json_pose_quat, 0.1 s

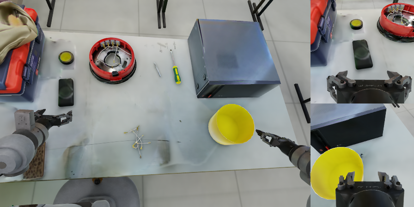R 287 -755 155, 58 -7 -81, -25 -96 -10, 61. L 411 83 90, 66 -5 -75, -6 -100 1, 102. Camera 150 -200 850, 35 -14 -93, -5 -99 13
{"right": {"position": [0.287, -0.755, 0.155], "rotation": [0.008, -0.942, 0.136, -0.305], "gripper": 0.061}, "left": {"position": [0.411, 0.083, 0.090], "rotation": [0.015, 0.935, -0.028, 0.353], "gripper": 0.102}}

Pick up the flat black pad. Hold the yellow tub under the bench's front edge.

{"right": {"position": [0.287, -0.755, 0.156], "rotation": [0.008, -0.943, 0.135, -0.305], "gripper": 0.060}, "left": {"position": [0.439, 0.061, 0.063], "rotation": [-0.014, 0.938, 0.037, 0.345]}}
